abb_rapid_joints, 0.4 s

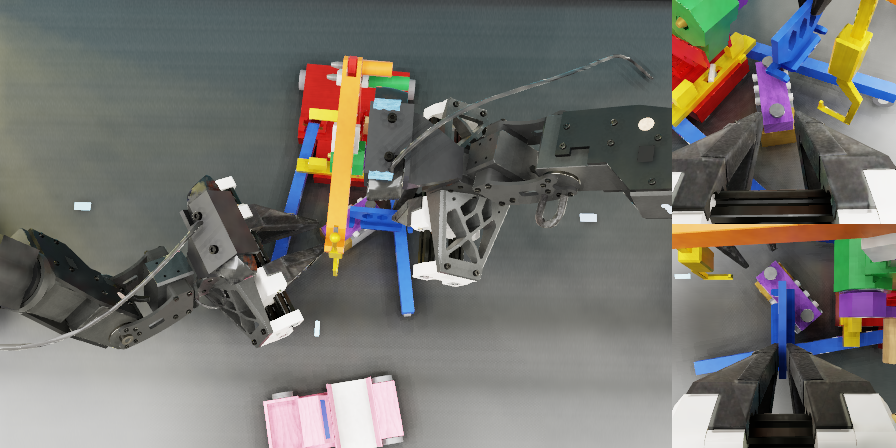R joints -4 -1 36 7 26 -12, 58 -55 95, 3 50 -86, 100 -6 -1, 4. L joints -11 20 47 -51 -50 21, 41 26 63, 44 -80 -42, -88 -48 1, 20. Camera -149 -10 780, 27 2 -96, 3 -100 -1
T_ROB_R: MoveAbsJ [-4.3,-0.9,35.6,7.4,26.1,-11.8], vmax, fine, tool0;
T_ROB_R: g_MoveTo 3.9;
T_ROB_L: MoveAbsJ [-11.2,19.6,47.4,-51.4,-49.7,20.8], vmax, fine, tool0;
T_ROB_L: g_MoveTo 20.2;

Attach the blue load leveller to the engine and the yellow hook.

T_ROB_R: MoveAbsJ [-4.3,-0.8,35.6,7.5,26.0,-11.8], vmax, fine, tool0;
T_ROB_R: g_MoveTo 0.0;
T_ROB_L: MoveAbsJ [-9.8,20.6,46.3,-50.0,-49.1,20.6], vmax, fine, tool0;
T_ROB_L: g_MoveTo 19.1;
